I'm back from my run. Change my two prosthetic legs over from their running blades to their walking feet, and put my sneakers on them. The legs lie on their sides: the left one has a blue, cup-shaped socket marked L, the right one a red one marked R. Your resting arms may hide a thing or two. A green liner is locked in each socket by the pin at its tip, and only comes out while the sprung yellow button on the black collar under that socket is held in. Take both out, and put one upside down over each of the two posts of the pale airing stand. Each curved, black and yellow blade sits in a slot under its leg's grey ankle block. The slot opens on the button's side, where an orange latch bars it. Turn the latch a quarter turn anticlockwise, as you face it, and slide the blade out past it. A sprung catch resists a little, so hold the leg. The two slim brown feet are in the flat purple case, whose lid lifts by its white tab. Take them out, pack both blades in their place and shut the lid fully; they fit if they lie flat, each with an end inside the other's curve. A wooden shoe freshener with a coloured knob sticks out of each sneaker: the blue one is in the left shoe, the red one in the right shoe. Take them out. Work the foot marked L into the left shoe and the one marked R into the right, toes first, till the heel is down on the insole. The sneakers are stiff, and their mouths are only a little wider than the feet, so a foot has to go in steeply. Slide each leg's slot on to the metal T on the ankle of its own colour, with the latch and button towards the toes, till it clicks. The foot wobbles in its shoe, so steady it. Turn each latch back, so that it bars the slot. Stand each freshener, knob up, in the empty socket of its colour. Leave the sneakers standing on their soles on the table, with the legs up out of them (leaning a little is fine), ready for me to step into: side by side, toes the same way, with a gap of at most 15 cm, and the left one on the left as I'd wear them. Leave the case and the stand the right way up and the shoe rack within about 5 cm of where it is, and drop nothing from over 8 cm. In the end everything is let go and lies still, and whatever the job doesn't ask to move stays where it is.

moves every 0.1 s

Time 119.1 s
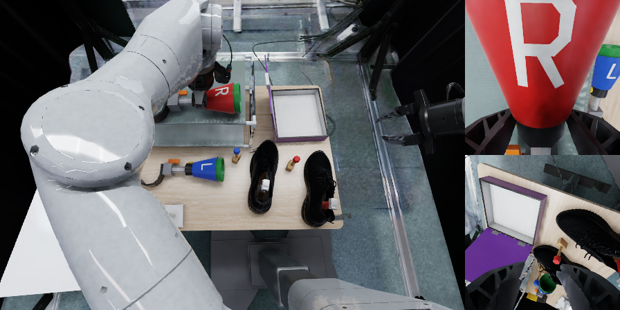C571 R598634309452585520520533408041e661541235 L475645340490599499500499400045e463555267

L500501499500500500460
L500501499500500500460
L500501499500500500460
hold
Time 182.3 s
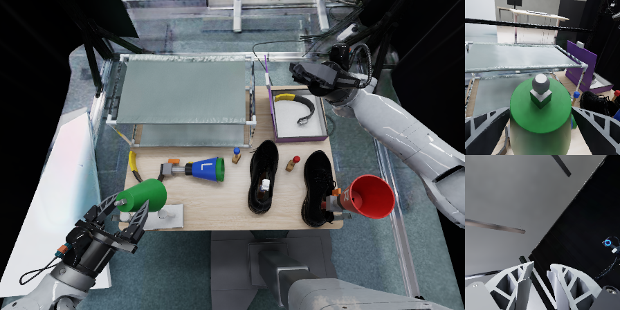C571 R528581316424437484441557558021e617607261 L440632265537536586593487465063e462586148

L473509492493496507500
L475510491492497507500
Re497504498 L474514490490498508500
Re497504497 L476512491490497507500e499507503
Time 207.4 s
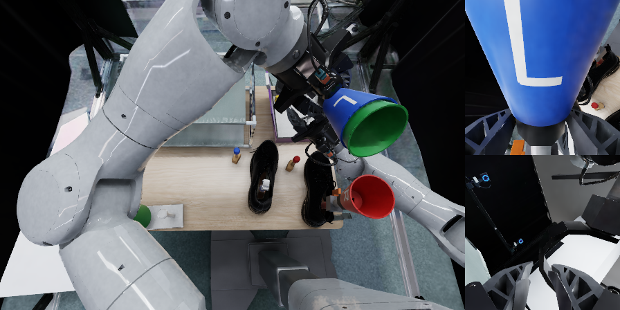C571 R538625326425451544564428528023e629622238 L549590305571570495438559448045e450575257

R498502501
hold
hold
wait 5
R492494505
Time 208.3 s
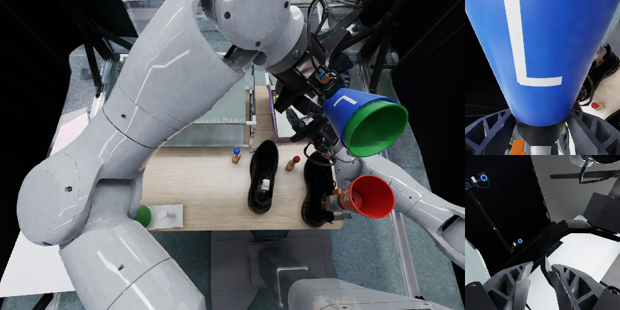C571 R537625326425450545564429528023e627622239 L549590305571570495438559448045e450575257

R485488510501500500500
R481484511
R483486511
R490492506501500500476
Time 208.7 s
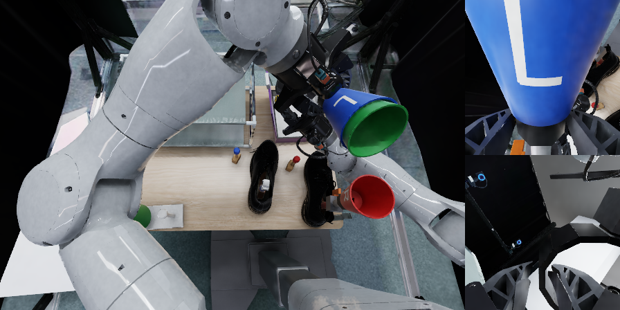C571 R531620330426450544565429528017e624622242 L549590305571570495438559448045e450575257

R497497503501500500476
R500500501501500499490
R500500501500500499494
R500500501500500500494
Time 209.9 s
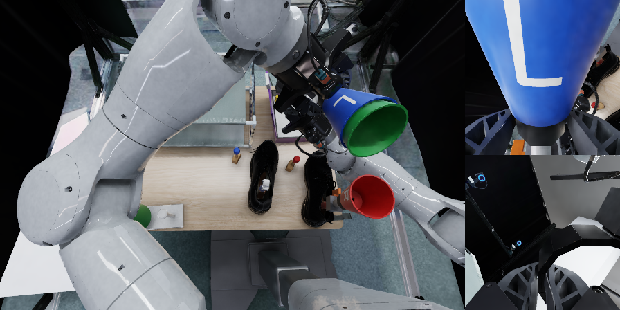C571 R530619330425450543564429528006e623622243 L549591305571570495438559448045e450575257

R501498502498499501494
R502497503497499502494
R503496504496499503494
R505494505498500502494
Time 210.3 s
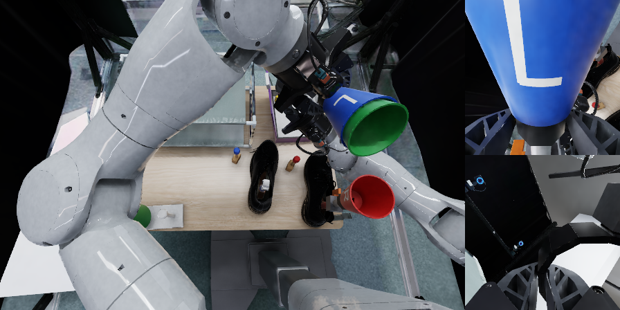C571 R530619330425450544565431533007e624622243 L549590305571570495439559448045e450575257

R507493507
R508491508500501502494
R507491508
R507493507
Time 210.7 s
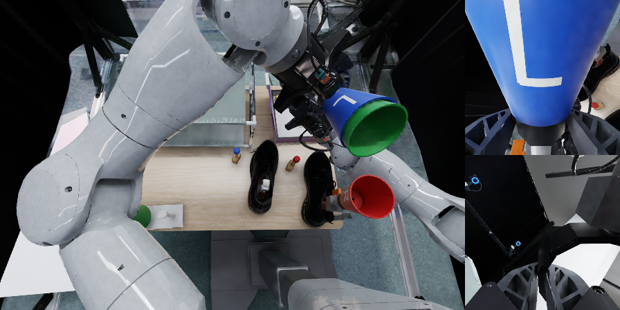C571 R533616333426449545566433533007e625621244 L549590305571570495438559448045e450575257

R509492508
R511490509e508491507
R510490509e508491507
R504494504
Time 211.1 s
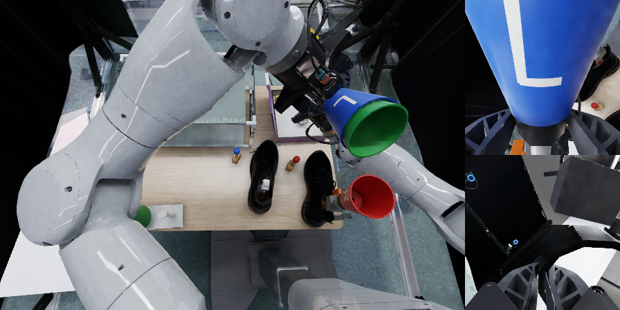C571 R537613337427449545567433532006e627618246 L549590305571570495438559448045e450575257

R499498499
R498500498
R498500498
R498500498
R498499498
R499500498
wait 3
R508511503499500497494
R518522508498500493494
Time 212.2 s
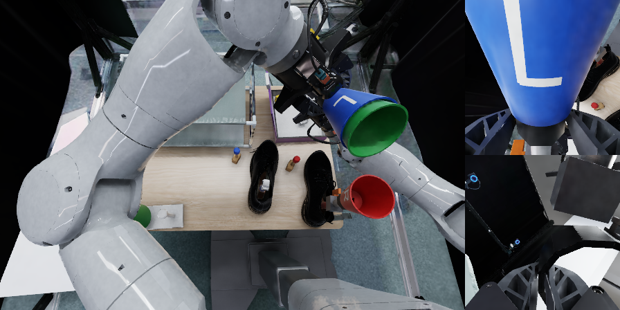C571 R539615337425452545564431533006e629617246 L549590305571570495438559448045e450575257

R520522510498501492494
R515518506498500488494
R511518502496499483494
R513517503496500481494
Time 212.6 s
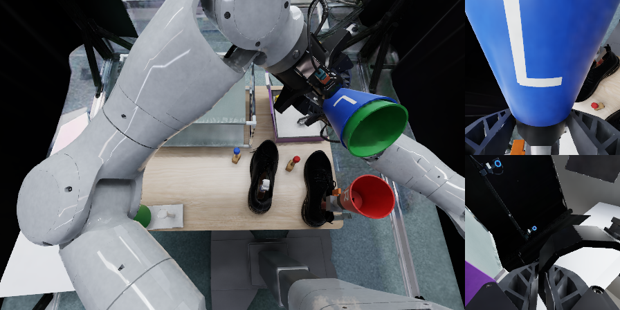C571 R545625339417471547549421538006e636613245 L549590305571570495438559448045e450575257

R512516501496499482494
R512516501496499482494
R512516502496500481494
R512516502496500482494
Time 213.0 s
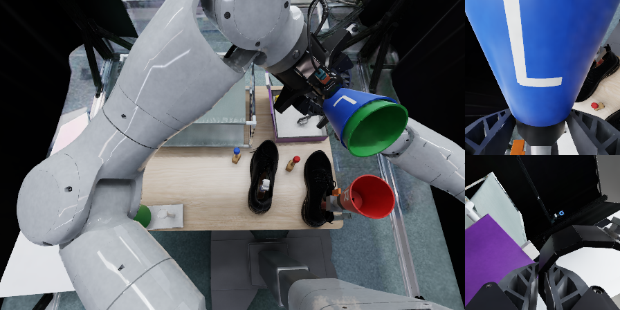C571 R550633340412498548526414544006e644606244 L549590305571570495438559448045e450575257

R512516501497499482494
R512516502497499481494
R512515503496499482494
R511515502496499482494
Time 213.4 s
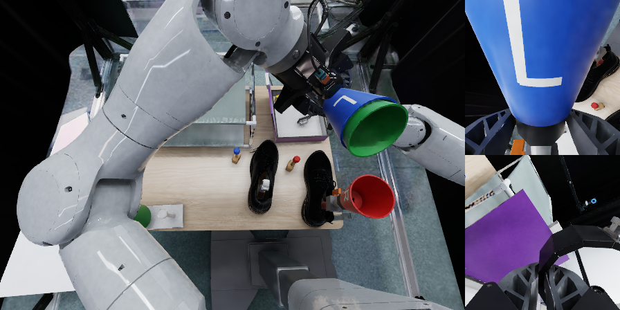C571 R555642340415526545501414550006e648600245 L549590305571570495438559448045e450575257

R512516502496500482494
R511515502496499482494
R511516503496499481494
R511515504497499481494e497496507
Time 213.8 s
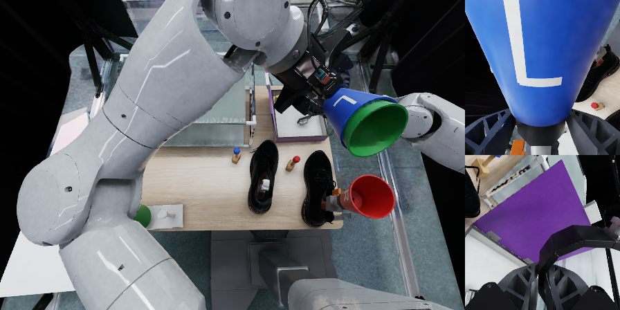C571 R561651340426552542476421556006e649596248 L549590305571570495438559448045e450575257

R510514502497499482494e494498508
R509514503496500483494
R509515503496499482494
R509516503496499482494
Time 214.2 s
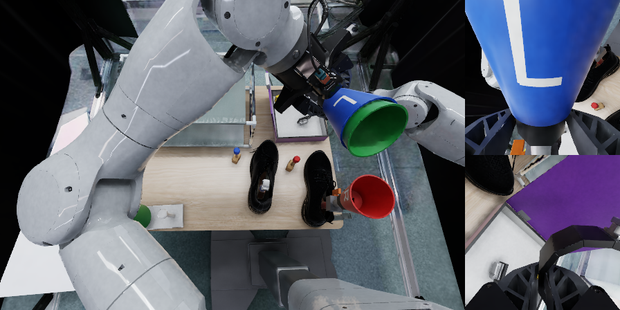C571 R566659340442573537455434561006e646595252 L549590305571570495438559448045e450575257

R510516503496499482494
R510516503496499482494
R510516503497499482494
R510516503496499482494
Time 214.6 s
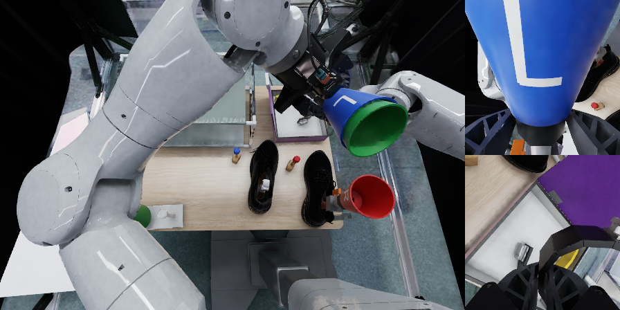C571 R571666341464588530439453564006e640593259 L549590305571570495438559448045e450575257

R510517503496500482494
R510516504496500481494
R510517502496499481494
R509515503497499483494
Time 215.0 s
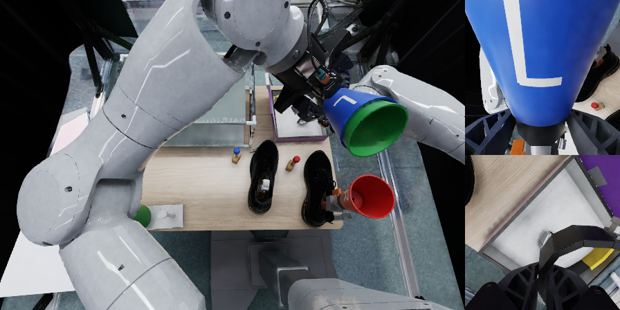C571 R577674341490597524429476566006e630592265 L549590305571570495438559448045e450575257

R507513502497500486494
R506510502497500489494
R503505502499500494494
R502504502499500495494
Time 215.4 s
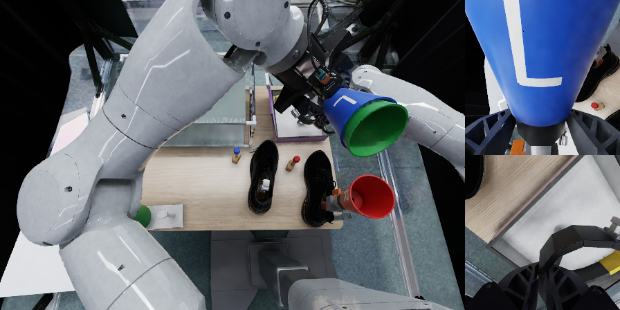C571 R579678342503598520426488566006e623592268 L549590305571570495438559448045e450575257

R504505501499500494494
R502505501499499494494
R503505501499499494494
R503505501499500494494
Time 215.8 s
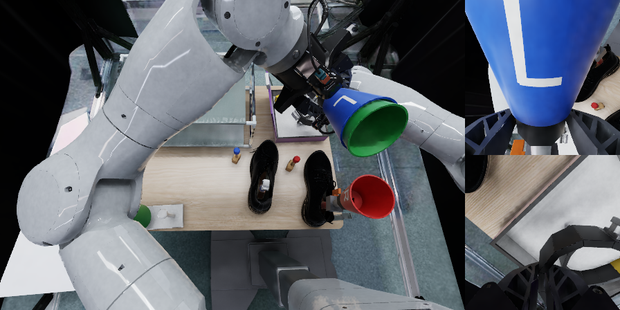C571 R581680342511598519425496566006e619592270 L549590305571570495438559448045e450575257

R503505501498500494494
R501503501499500496494
hold
hold
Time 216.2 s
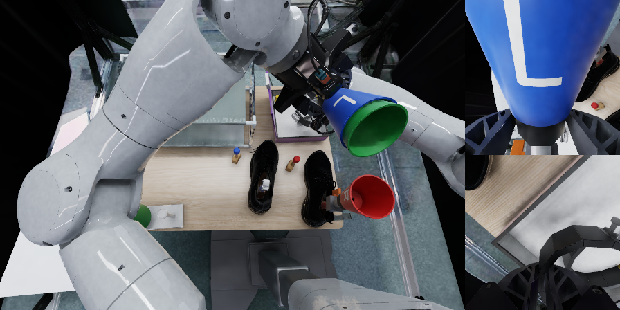C571 R581682342516597517425500566006e615593271 L549590305571570495438559448045e450575257

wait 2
R499505500498499501494
R499510499496499502494
R499515499497500502494
R499517499
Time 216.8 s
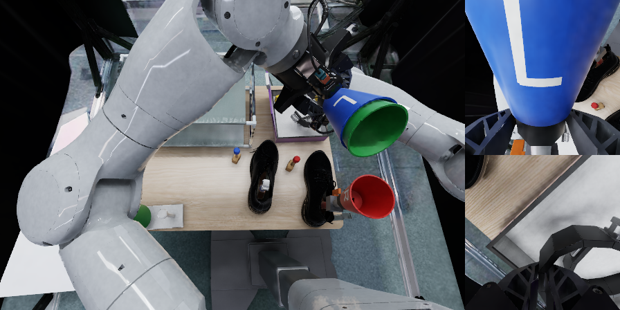C571 R581685342514598515425501566006e612594271 L549590305571570495438559448045e450575257

R499517498
R499515498
R499512498
R500507498
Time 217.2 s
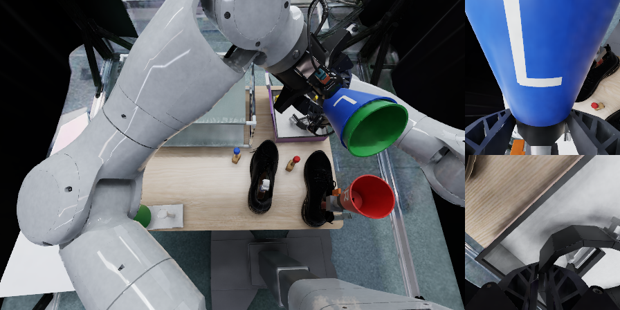C571 R581690342514598514425501566006e609596270 L549590305571570495438559448045e450575257

R500506498
R499507499
R499508498
R499508498
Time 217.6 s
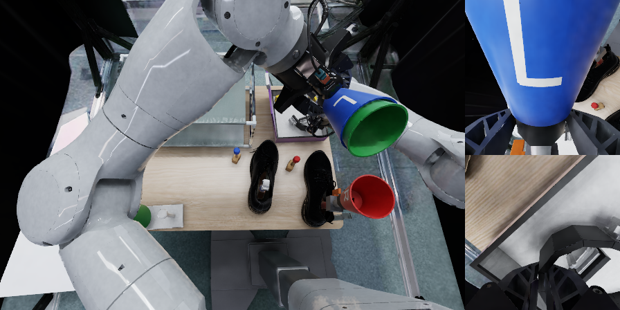C571 R581692342514598514425501566006e608597270 L549590305571570495438559448045e450575257

R500509498
R500506499
R500503499500499500514
R499501499500499500508
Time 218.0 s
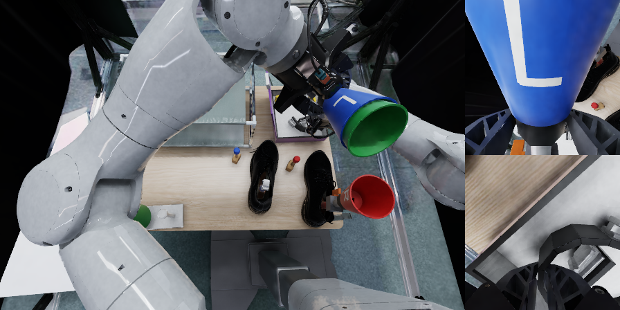C571 R581694342514598515424501565012e607597270 L549590305571570495438559448045e450575257

R499501498500500500505
R500501499
R501502499
R501502499
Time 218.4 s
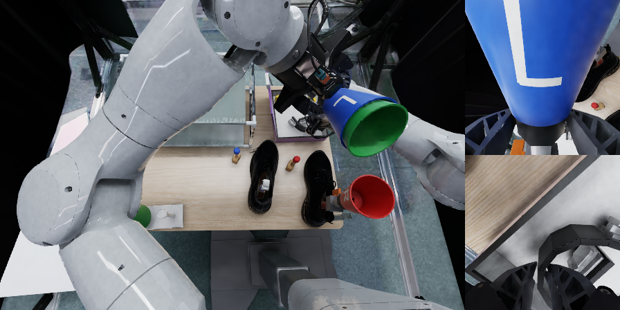C571 R581694342514598515425501566014e607597270 L549590305571570495438559448045e450575257

R500502498
R499501498
R499501498
R501502499
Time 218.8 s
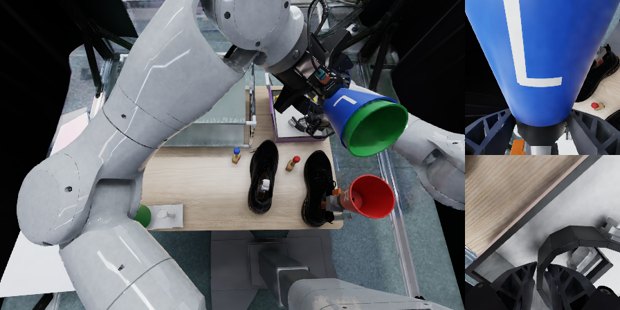C571 R581694342514598515424500565014e607597270 L549590305571570495438559448045e450575257

R501502499
R501502499
R500501498
R499501498
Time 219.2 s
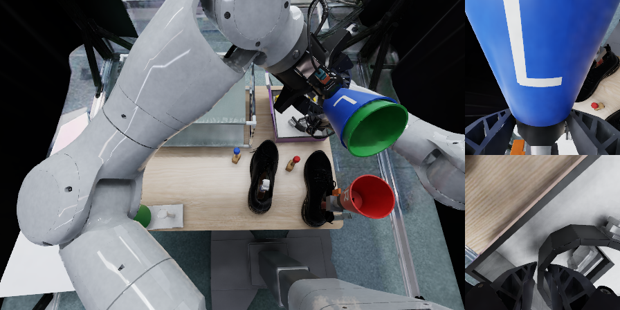C571 R581694342514598515424500566014e607597270 L549590305571570495438559448045e450575257

R500502498
R501502499
R501502499
R500501498
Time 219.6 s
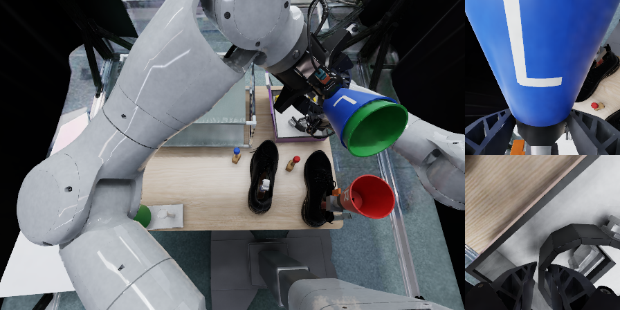C571 R581694342514598515425501566014e607597270 L549590305571570495438559448045e450575257

R499501498
R500502499
R501502499
R500501498
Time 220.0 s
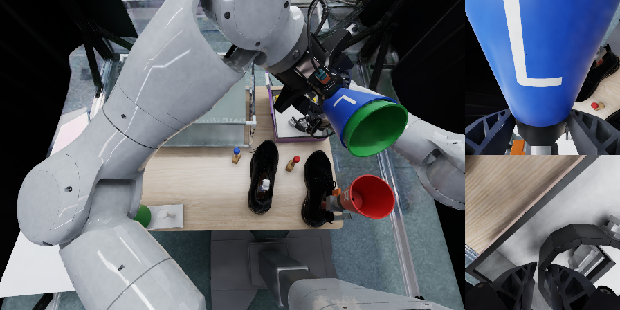C571 R581694342514598515425501566014e607597270 L549590305571570495438559448045e450575257

R499501498
R500502499
R501502499
R500501499
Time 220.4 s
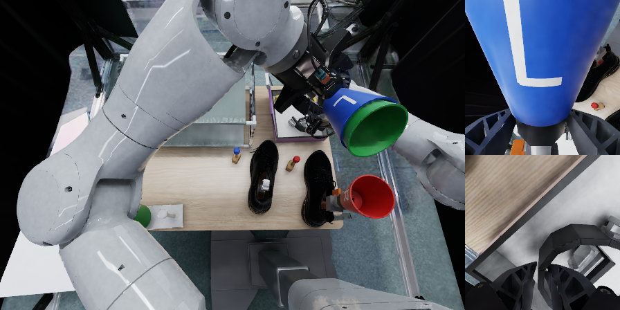C571 R581694342514598515425501566014e607597270 L549590305571570495438559448045e450575257

R500501498
R500502498
R500502499
R501502499
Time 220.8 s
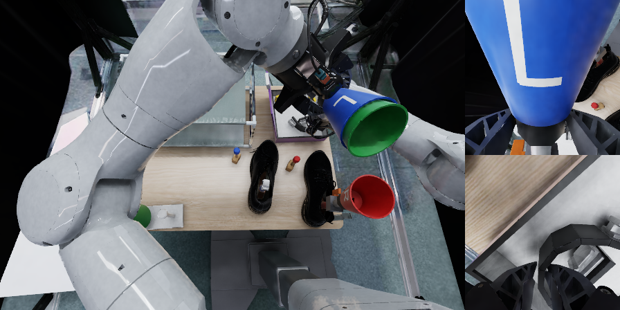C571 R581694342514598515425501566014e607597270 L549590305571570495438559448045e450575257

R499501498
R499501498
R500502499
R501502499
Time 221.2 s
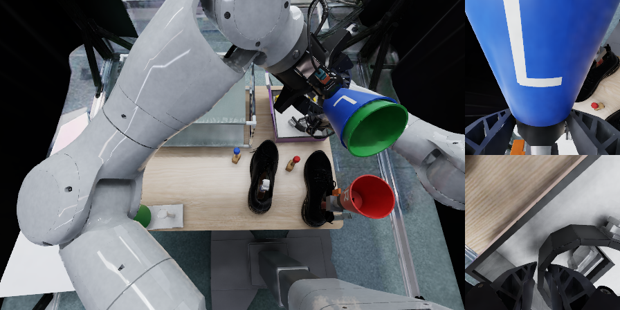C571 R581694342514598515425501566014e607597270 L549590305571570495438559448045e450575257

R500501498
R499501498
R501502499
R501502499
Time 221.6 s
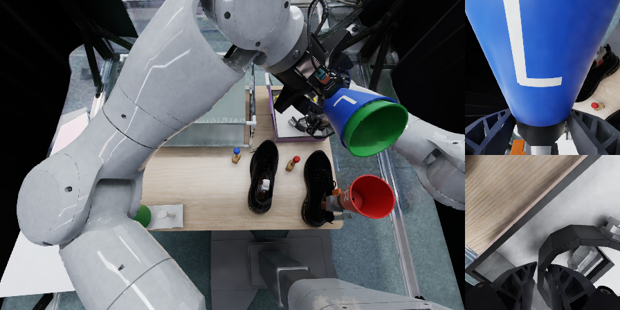C571 R581694342514598515425501566014e607597270 L549590305571570495438559448045e450575257

R500501499
R499501498
R499501498
R500502499
R501502499
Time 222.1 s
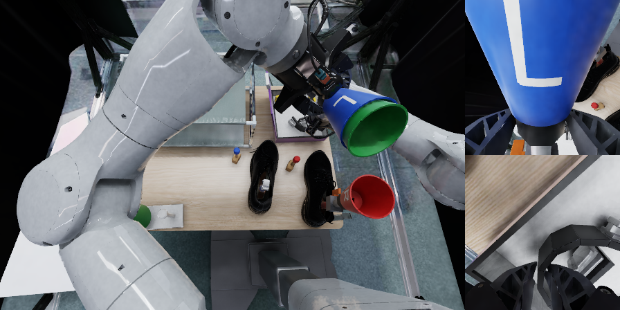C571 R581694342514598515425501566014e607597270 L549590305571570495438559448045e450575257

R500501498
R499501498
R501502499
R501502499
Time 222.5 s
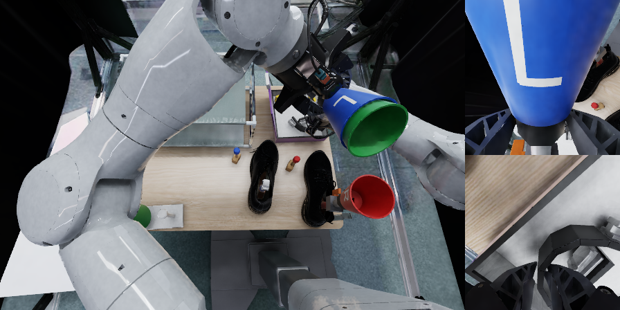C571 R581694342514598515425501566014e607597270 L549590305571570495438559448045e450575257

R500501499
R499501498
R499501498
R500502499
R501502499
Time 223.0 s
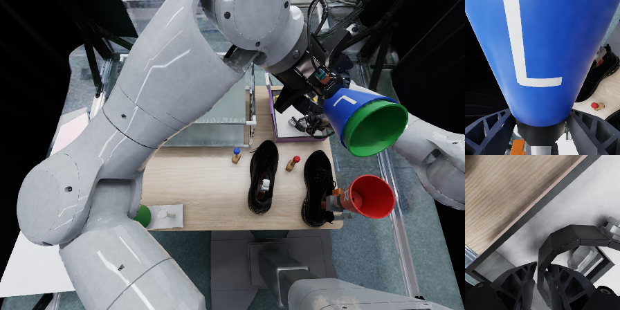C571 R581694342514598515425501566014e607597270 L549590305571570495438559448045e450575257

R500501498
R499501498
R501502499
R501502499
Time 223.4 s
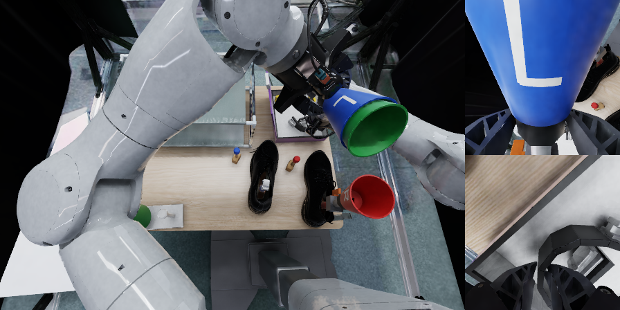C571 R581694342514598515425501566014e607597270 L549590305571570495438559448045e450575257

R500501499
R499501498
R499501498
R500501499
R501502499
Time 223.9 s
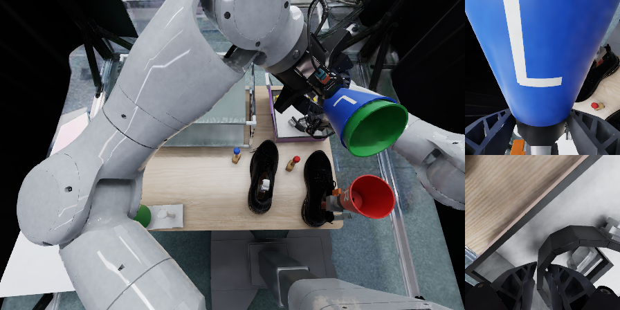C571 R581694342514598515425501566014e607597270 L549590305571570495438559448045e450575257

R501502499
R500501498
R499501498
R500502499
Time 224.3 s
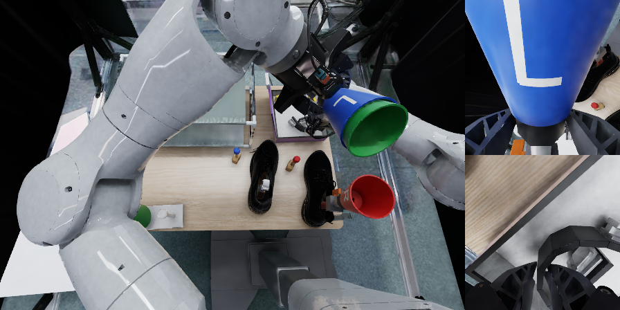C571 R581694342514598515424501566014e607597270 L549590305571570495438559448045e450575257

R501502499
R500501498
R499501498
R501502499
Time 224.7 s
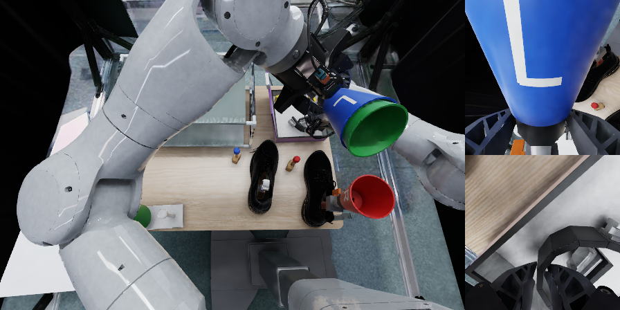C571 R581694342514598515424500566014e607597270 L549590305571570495438559448045e450575257

R501502499
R500501499
R499501498
R499501498
R500502499
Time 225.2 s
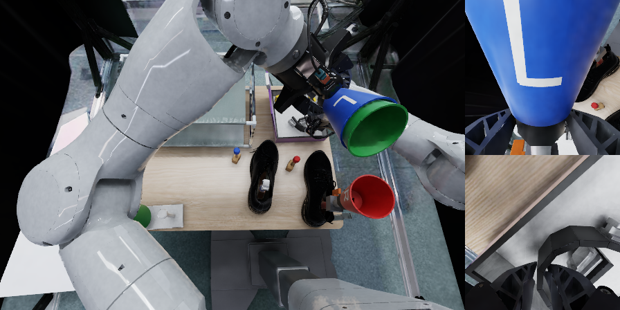C571 R581694342514598515424501566014e607597270 L549590305571570495438559448045e450575257

R501502499
R500501499
R499501498
R499501498
R500501498
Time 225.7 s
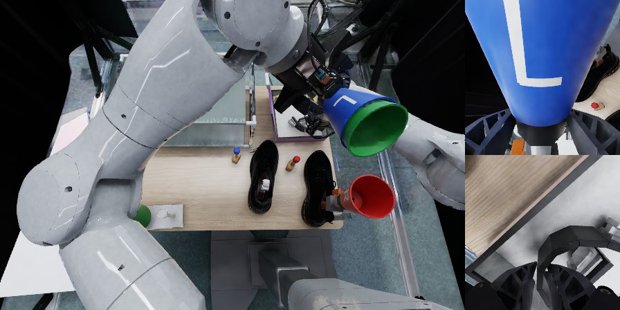C571 R581694342514598515424500565014e607597270 L549590305571570495438559448045e450575257

R501502499
R501502499
hold
R499501498
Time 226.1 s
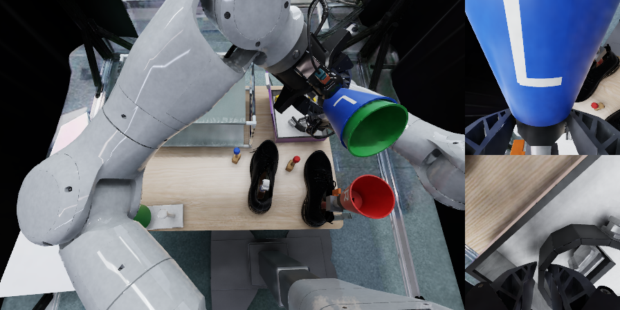C571 R581694342514598515425501566014e607597270 L549590305571570495438559448045e450575257

R499501498
R500502499
R501502499
R500501499
